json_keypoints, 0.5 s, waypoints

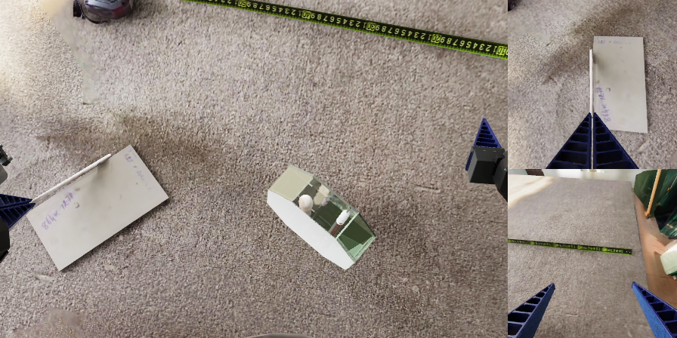R 440 -215 207, 81 13 -58, 17 -99 1, 103. L 246 358 50, 51 -36 -78, -58 -81 -1, 4. Camera 143 27 860, 26 7 -96, 24 -97 0
{"right": {"points": [343.0, -230.9, 276.2, 429.5, -154.2, 206.7, 450.0, -275.9, 207.5]}, "left": {"points": [185.1, 400.8, 143.9, 238.8, 348.1, 49.6, 253.1, 368.0, 49.9]}}

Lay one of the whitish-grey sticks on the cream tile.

{"left": {"points": [180.8, 400.8, 122.5, 235.0, 349.9, 27.8, 246.7, 366.1, 27.9]}}
